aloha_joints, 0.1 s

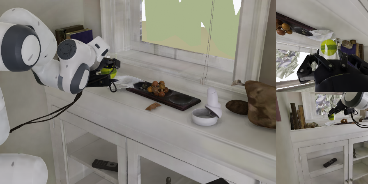R joints 24 -5 -18 -137 9 196 -18, 673 53 101, 89 7 -46, -16 97 -16, 78. Camera -492 -622 550, 84 39 -38, 42 -91 0
[0.423, -0.084, -0.306, -2.390, 0.157, 3.421, -0.313, 0.88]

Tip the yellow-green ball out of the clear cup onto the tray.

[0.268, -0.180, -0.238, -2.369, 0.101, 3.196, -0.463, 0.43]
